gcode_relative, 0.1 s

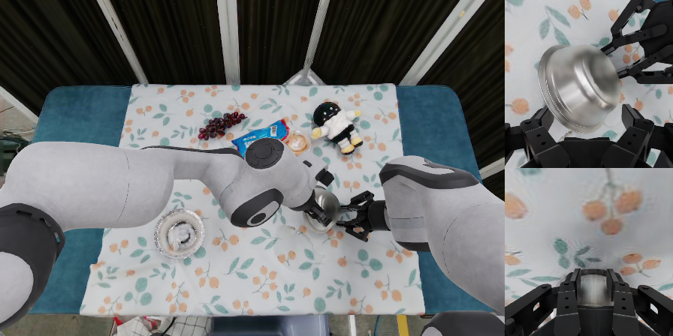R 446 -239 29, 11 55 -83, -98 20 0, 32. L 441 -142 82, -9 -43 -90, -65 -66 38, 80. Camera 253 5 865, 36 2 -93, 7 -100 0

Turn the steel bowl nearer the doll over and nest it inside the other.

T1 G91 G1 X-0.1 Y-1.3 Z-0.1 A0.9 B0.0 C0.1 S31.9
T2 G91 G1 X1.1 Y-5.2 Z6.2 A-2.2 B2.1 C2.2 S79.8
